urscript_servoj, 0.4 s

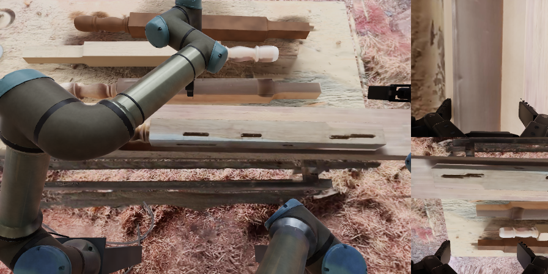R joints 44 -126 110 -96 -70 -41, 377 -438 426, 49 0 -87, 1 100 0, 87. L joints 53 -46 64 -90 -104 -123, 582 19 73, -40 0 -92, -92 1 40, 88. Camera 65 -20 1008, 33 -1 -94, -1 -100 1
servoj([0.7646, -2.2047, 1.9236, -1.6716, -1.2193, -0.7189]) # right
rq_move(1) # right
servoj([0.9226, -0.7990, 1.1234, -1.5657, -1.8088, -2.1525]) # left
rq_move(0) # left

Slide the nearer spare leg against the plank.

servoj([0.9098, -0.8292, 1.1816, -1.5919, -1.8146, -2.1642]) # left
